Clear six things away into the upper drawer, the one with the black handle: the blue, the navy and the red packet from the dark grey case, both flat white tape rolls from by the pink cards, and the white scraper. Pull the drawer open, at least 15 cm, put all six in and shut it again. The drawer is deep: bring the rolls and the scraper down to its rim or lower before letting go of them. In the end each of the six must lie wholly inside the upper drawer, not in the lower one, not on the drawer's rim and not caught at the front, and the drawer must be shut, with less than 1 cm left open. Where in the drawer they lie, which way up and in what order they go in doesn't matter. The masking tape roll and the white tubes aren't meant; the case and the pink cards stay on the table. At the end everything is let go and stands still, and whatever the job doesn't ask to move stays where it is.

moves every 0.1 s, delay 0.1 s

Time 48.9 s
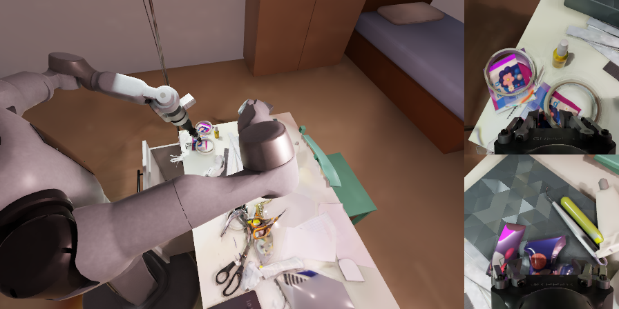C554 R530700404520594528579501439073e513584305 L459709424527594519560499420031e351617425

R502508503e496499509 L501508503
R503505502 L501507502
R503504502 L500508501e506489503
R501506502 L500508500e508486504
R501507502 L501505503
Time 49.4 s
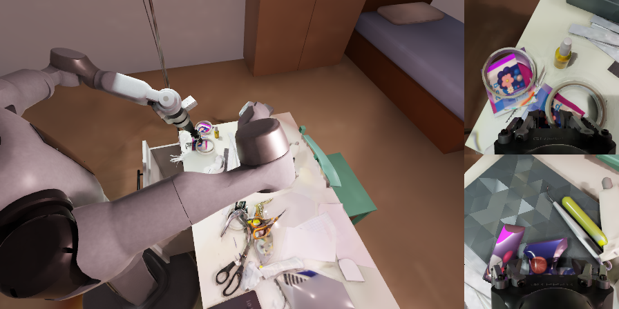C554 R530703405520594528579501439073e512584307 L460712425527594519560499420031e353614426

R501504502 L500504501
L499503501
Le502495501
Le502495501
hold
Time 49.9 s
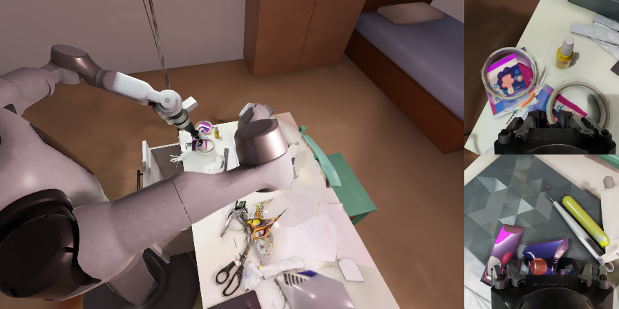C554 R531705405520594528579501439073e512585308 L460714426527594519560499420031e354612426

hold
hold
hold
hold
R500500500500501501460 L500500500500500500469
R500500500500501501460 L500499500500500500469
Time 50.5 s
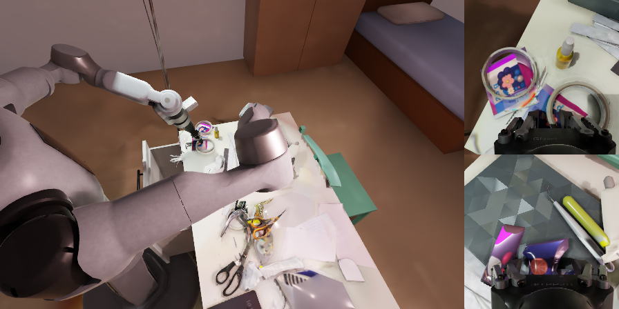C554 R531705405520594528579501439067e512585308 L460714426527594519560499420025e355612427

R500500500500500500460 L501499500500500500481
R499500499500500500460 L501499500501500500491
R499500499500500500460 L500500500501500500491
L500500500500500500491
hold
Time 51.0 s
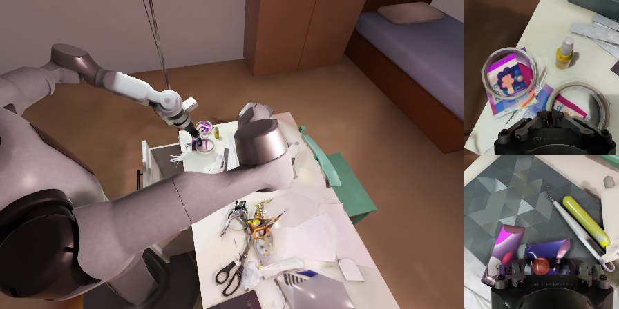C554 R531705405520594528579501439061e512586308 L460714426527594520560500420009e355612427

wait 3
R495483497
R490465494
R481468493501496500490
R472481490501493500490
R466494486500493500490
R466498487500493500490
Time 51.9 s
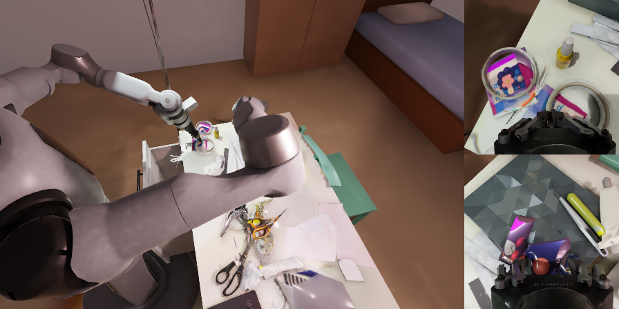C554 R522694401519594529582501443061e514577302 L460714426527594520560500420009e355612427

R466502487500493500490
R467503487500494500490
R466504487500494500490
R467503487500493500490
R467504487500493500490
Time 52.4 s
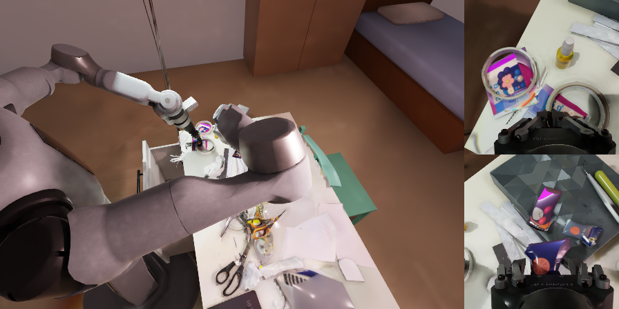C554 R505695394516594532588501452061e515575298 L460714426527594520560500420009e355612427

R467503487500494500490
R466504486500493500490
R467503487500493500490
R467504487499494500490
R467503488500493500490
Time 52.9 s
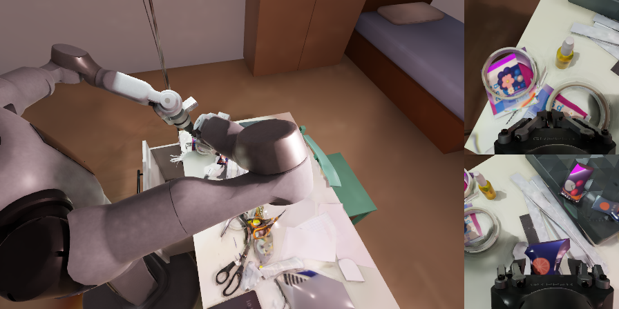C554 R489697387512594533593501462061e515574298 L460714426527594520560500420009e355612427

R465504488500493500490
R466505486500494500490
R465505486500493500490e500507503
R465505486500493501490
R464504488500493501490
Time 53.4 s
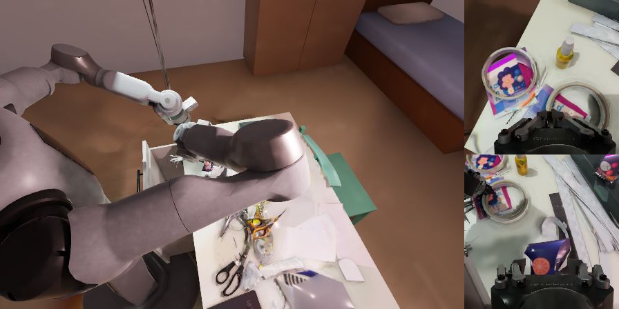C554 R473699381509594534596501473061e515576300 L460714426527594520560500420009e355612427

R465503487500493500490
R465504487500493500490
R465504487500493500490
R465504487500493500490
R465505486500493501490
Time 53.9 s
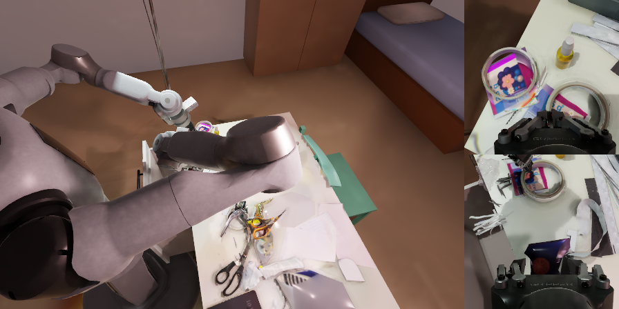C554 R456700374505593535599501484061e513578305 L460714426527594520560500420009e355612427

R465505486500493501490
R466505486500494500490
R466508487500493500490
R466511487500492501490e493519515
R471517488500493500490e492524515
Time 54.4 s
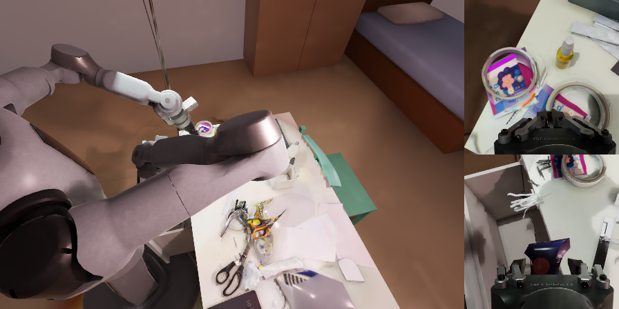C554 R439703368501593536600501496061e509583313 L460714426527594520560500420009e355612427

R473522489500494500490
R480529492499497501490
R489533495
R496532499
R498528499
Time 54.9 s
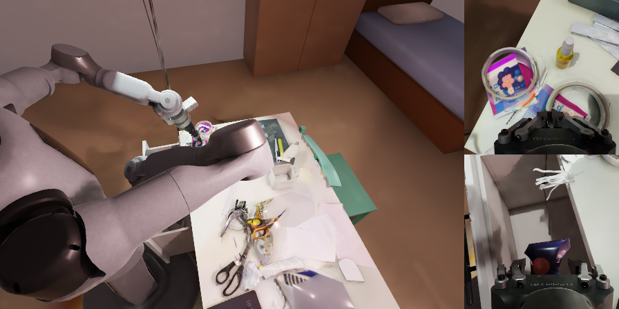C554 R429716364498593536600502502061e505595319 L460714426527594520560500420009e355612427

R500523501
R500513501
R500511501
R499511502
R500512500
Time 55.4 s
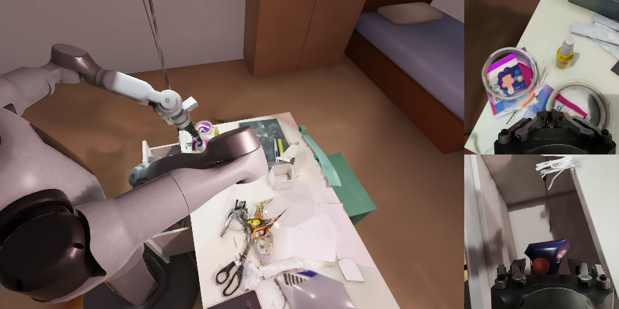C554 R429725364498593535600502502061e503601321 L460714426527594520560500420009e355612427

R500509501
R500508501e495501506
R499507502e494500507
R501507502
R501507501
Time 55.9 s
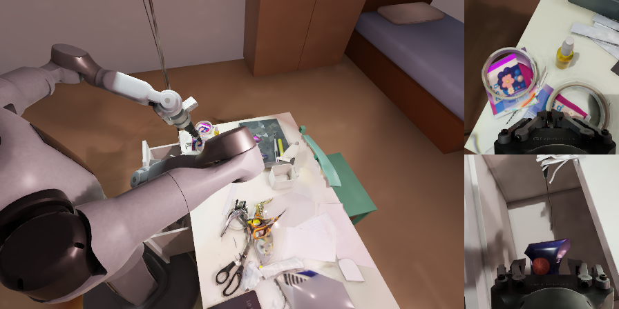C554 R429729364498593535600502502061e501603322 L460714426527594520560500420009e355612427

R500506501
R499503501
R499501502
hold
hold
R500500501501500500514
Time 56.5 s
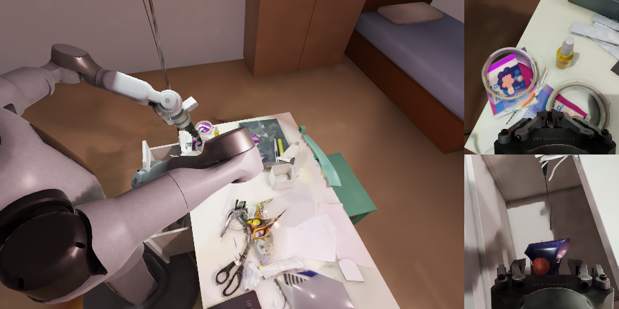C554 R429730364498594535600502502061e501604323 L460714426527594520560500420009e355612427

R500500501501500500514
R499500499500500500511
R499499500 Le504489503
R500484500 Le505486503
R500469500
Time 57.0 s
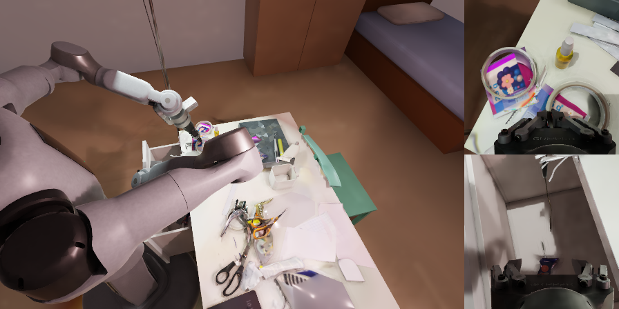C554 R429730364498593536600502502073e501603322 L460714426527594520560499420009e356610427

R500466502
R501466502
R502464501 Le505487503
R503466502 Le506485503
R510469504501498500500
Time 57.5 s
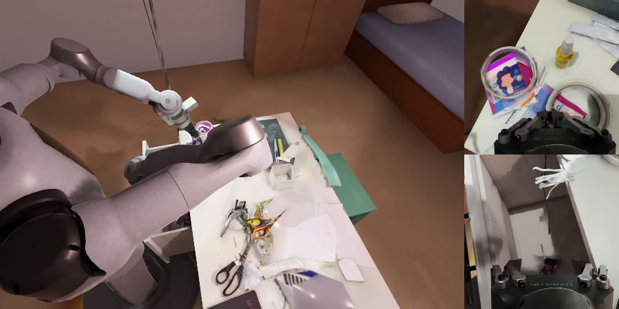C554 R430713364498593536600502502073e505592319 L460714425527594520560500420009e357607428

R518470507500497500500
R514481506e511487483
R518486508501497499500e511491480
R523487507500494500500 Le505487502
R532486512501495500500 L497485497e499482503
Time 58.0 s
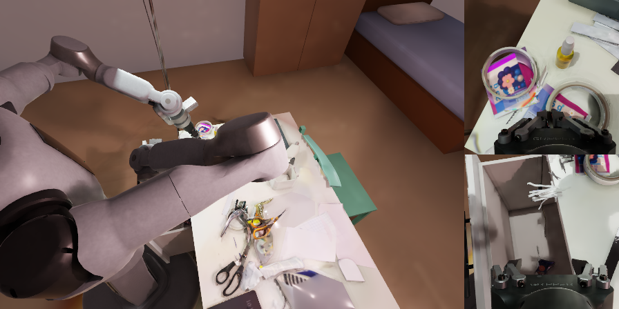C554 R437703366495594535600502509073e510582311 L460714425527594519560499420009e357605428

R535490512501496499500 L493470495
R525495507 L496477494
R525496508501498499500 L493486488
R529495509500496500500 L483489483
R539494513500496499500 L481491478500501499491
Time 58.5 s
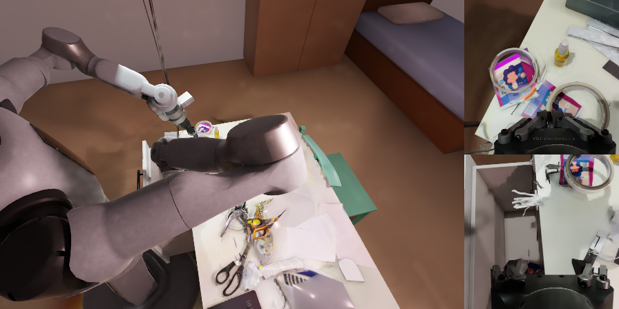C554 R449699369492594534598502517073e514574301 L456705423526594520560500420009e354600429

R538494513501496499500 L480495476
R538495512501496499500 L478499475
R538495511500496499500e497479494 L478501475499502501491
R539495512500496499500e494476499 L478503474
R540494513501495498500 L477503475
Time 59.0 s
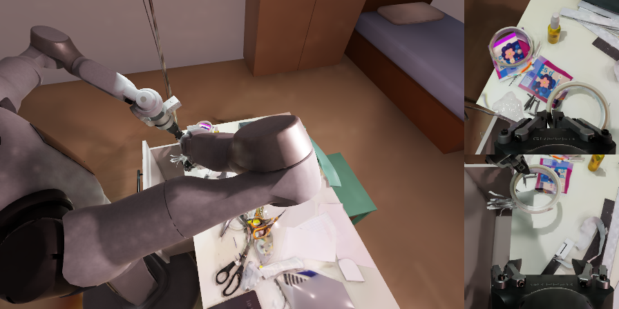C554 R466696374488594533596503527073e515567294 L446702412527594520559500419009e346599429

R539495512500495498500 L477504474
R538495511500496499500e494484503 L477503474499501500491
R538494512501496499500e492483506 L477503475
R540494512500495498500 L476504475499502501491
R539495512500495499500 L477505474e485509496
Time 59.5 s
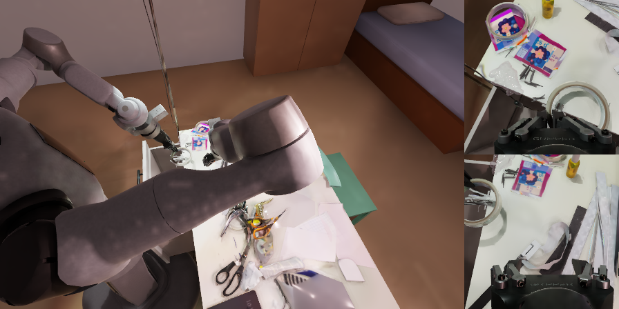C554 R483694379485594532593503537073e512560295 L436703401528594520558500419009e340600428

R538494513501495499500 L477505474e485511495
R538494512501496499500e495495508 L479507475
R538495512500496499500e495496510 L480510476499501500491
R539495512500495498500 L480517478
R538495512501495498500 L481522480
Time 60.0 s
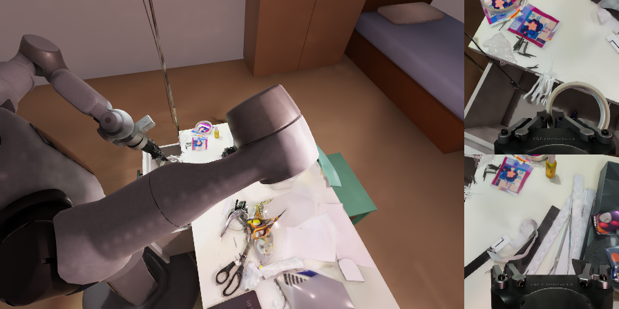C554 R500692385481594530589503546073e510558298 L426707391528594520557500418009e335605426

R537495511500495499500 L486526486
R537495511500495499500 L490529488e499516496
R538495513501496499500 L494531495e500518496
R537496511500496499500 L497531497
R525498507 L499519500
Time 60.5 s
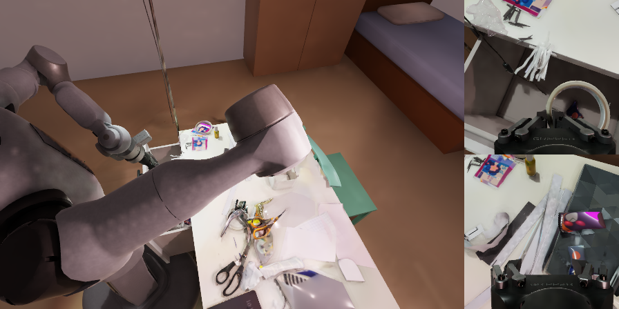C554 R517689390479594528583503555073e510562302 L421720386528594519556500417009e335612424

R521499508501498499500e502512504 L497517499
R519501507500496500500e503516505 L498519498
R521501508501497499500 L496520498
R515500507 L497513499
R508504506 L498511498
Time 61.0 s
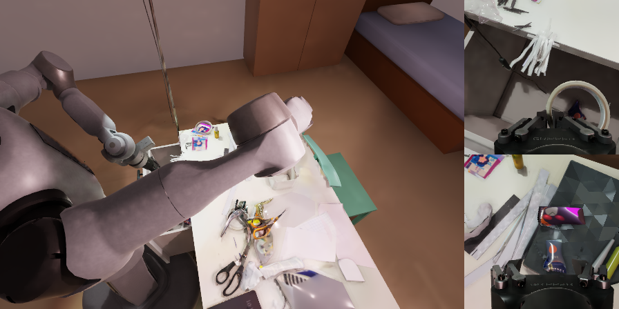C554 R527689393478594527580502560073e510568306 L421728386528594519557500418009e337616424

R505507505500499500500 L499511498
R503508504 L497511498e498506497
R504506504 L498510498e497505497
R503505504500499500500 L498508498
R503504504 L499507499
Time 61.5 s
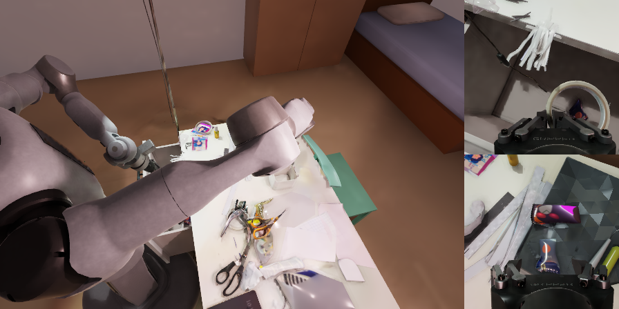C554 R529692395478594527580502560073e510573308 L421733386527594519557500418009e337619423

R504505504e502511500 L499507499
R503505503500499499500e502511499 L499507498
R501503502 L499505498
R501500501 L498503498
R502499501 L498502498
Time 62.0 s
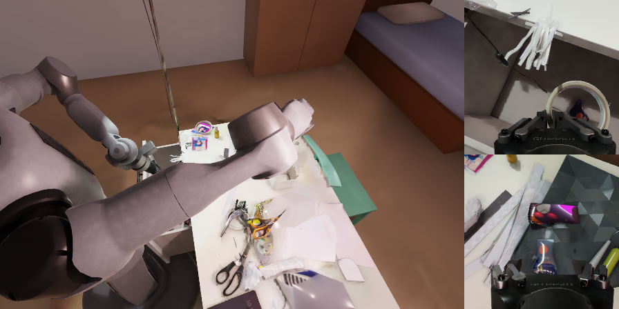C554 R530695396478594526579501562073e510576309 L421735386528594519557500418009e338620422

L498502497
L498502497
L498502498
hold
hold
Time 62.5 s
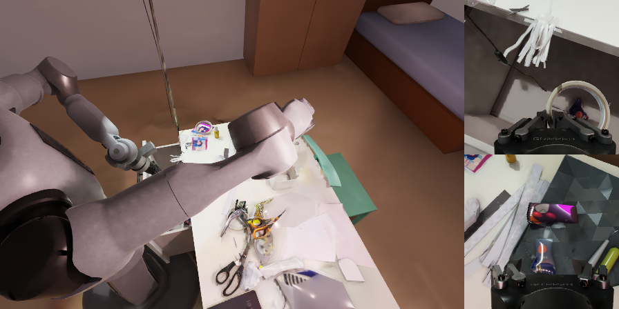C554 R530694396478594526579501561073e510576309 L421736385528594519557500418009e338620422

hold
R497511502500503500478 L500499500500501500522
R493523503500506500478 L500499500500501500522
R490525503500503501485 L500499500500500500517
R491521504 L499499500500500500505
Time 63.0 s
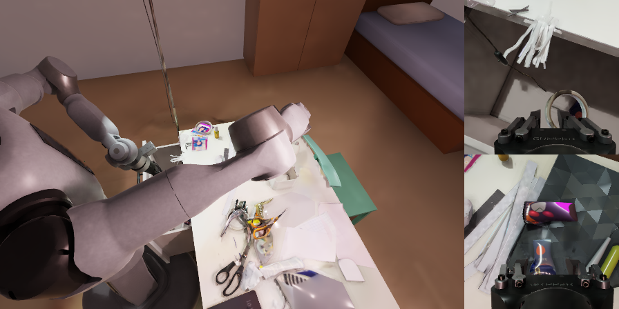C554 R530698397480594528582500558055e510578310 L421735386528594519556500417025e338620422

R498512505 L499484500500501500500
R499506503 L500470500500502500500
R500503502 L503468499
R500501502 L503468498500502499500
Re502504497 L502465498500503499500e484490499
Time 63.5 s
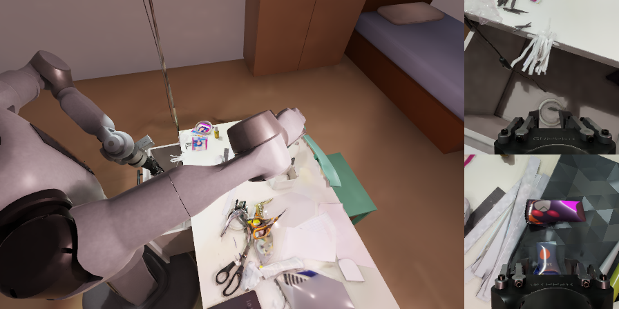C554 R527705398479594527581501558052e510583312 L420725386527594518555500416029e334615423

Re503504496 L503467499500503499500e484492498
L504469501499502499500
L507467506499503499500
L508473508
L511479511501502499500
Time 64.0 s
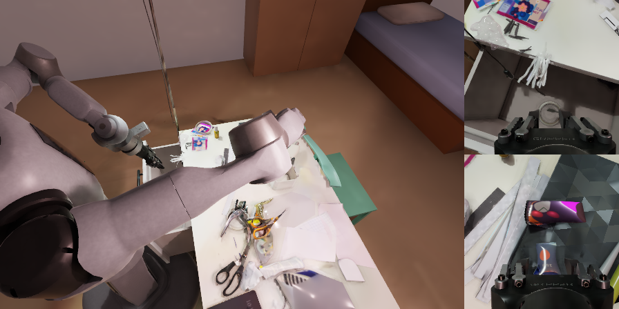C554 R527705398479594527582501558052e510584311 L422709387529594516551499414029e328609424

L514480517501503500500
L520482525
L521487527500501499500
L521491527500502500500
L521493529
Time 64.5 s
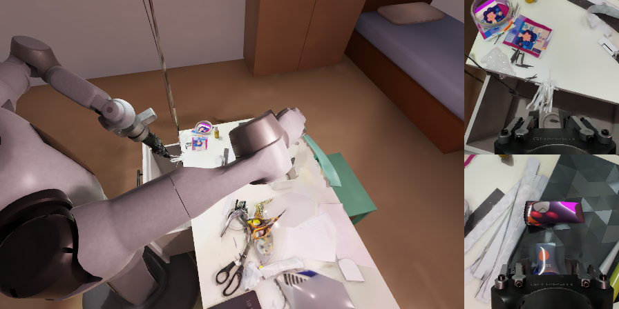C554 R527705399479594528582501558052e510584311 L429701396530594515547499412029e329604425

L522495529501501499500
L522496529501502499500
L521496529
L522496529500501500500
L522496528500502500500
